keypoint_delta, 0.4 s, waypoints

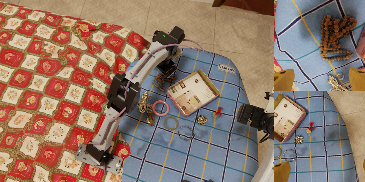R 402 752 221, 15 89 43, 95 -1 -33, 94. L 108 944 515, 1 99 14, 66 10 -74, 69. Camera 1070, 0 92 39, 100 0 0

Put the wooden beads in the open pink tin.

L528564514474500479494504484
